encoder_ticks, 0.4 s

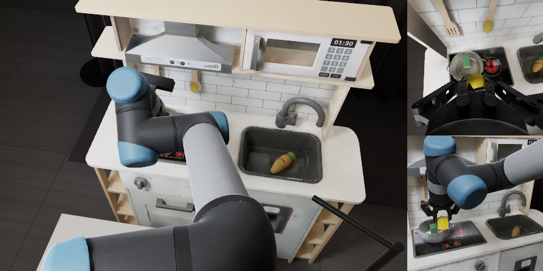R joints -162 -102 130 -142 -101 23, 400 219 116, 43 -6 -90, -14 -99 0, 36. Camera -202 2 856, 61 10 -78, 17 -99 0
205,889,3527,433,894,2314,36

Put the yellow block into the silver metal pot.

202,930,3482,449,944,2230,0
